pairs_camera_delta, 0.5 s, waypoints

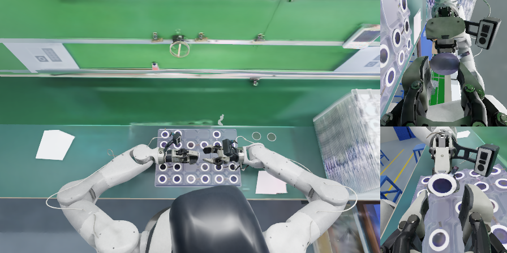R 66 131 1018, -100 -1 0, 1 -84 55, 42. L 29 134 1018, 100 -2 2, 1 -55 -83, 35. Camera 1108, 0 -40 -92

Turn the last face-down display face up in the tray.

R: position x=-19 y=+3 z=-2 rotation rx=+0.0 ry=-0.2 rz=-0.2 grip=-1 | L: position x=+0 y=+0 z=+0 rotation rx=-0.1 ry=+0.0 rz=+0.0 grip=-7
